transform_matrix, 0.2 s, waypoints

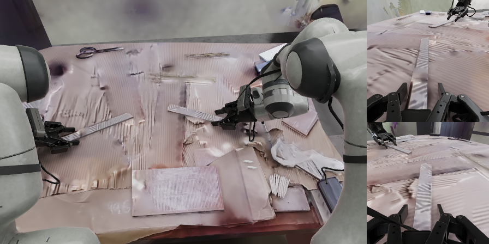R 606 -123 36, 29 83 -48, 95 -32 2, 61. L 530 432 43, 41 -75 -51, -90 -43 -8, 64. Camera -113 46 838, 66 -3 -75, -5 -100 0
right matrix: 0.139 0.947 0.290 0.606 0.463 -0.321 0.826 -0.123 0.875 0.019 -0.483 0.036; gripper: 0.061
left matrix: 0.160 -0.897 0.412 0.530 -0.496 -0.434 -0.752 0.432 0.854 -0.084 -0.514 0.043; gripper: 0.064

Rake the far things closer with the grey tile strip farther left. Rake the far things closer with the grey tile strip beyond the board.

right matrix: 0.139 0.945 0.298 0.606 0.457 -0.328 0.827 -0.123 0.879 0.021 -0.477 0.035; gripper: 0.021
left matrix: 0.158 -0.898 0.412 0.531 -0.497 -0.432 -0.752 0.433 0.853 -0.086 -0.514 0.042; gripper: 0.024
